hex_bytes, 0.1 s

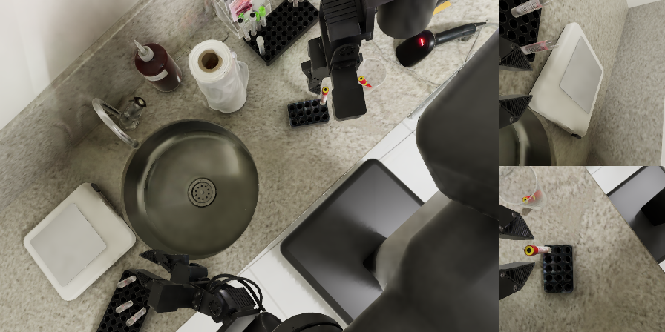R 66 738 280, -1 100 0, -99 -1 -13, 28. L -340 805 -93, -86 45 23, 26 -1 97, 29. Camera 873, -13 98 15, 99 13 0

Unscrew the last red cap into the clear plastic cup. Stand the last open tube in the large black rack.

800800800800800800BA67A9A8B7D665E82588AB63
